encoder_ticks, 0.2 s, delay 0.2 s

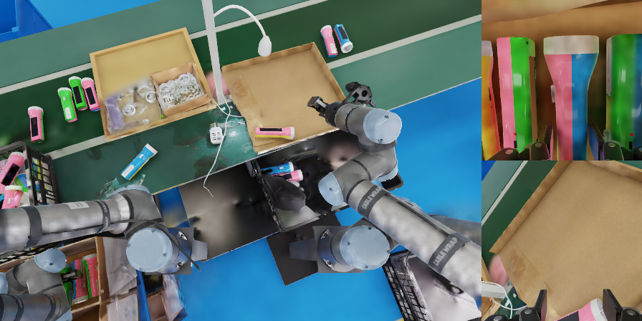R joints -58 -70 -145 -13 81 61, 456 -221 225, 64 23 -74, -33 -78 -53, 57. L joints 31 -120 -135 -19 93 -79, -97 708 -105, -1 -8 -100, -33 94 -7, 38. Camera -7 39 954, 35 1 -94, -1 -100 -1
1393,1253,404,1895,2975,2738,57,2396,683,513,1831,3102,1150,38

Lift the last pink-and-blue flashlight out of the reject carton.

1393,1253,404,1895,2975,2738,57,2397,666,512,1849,3101,1150,38
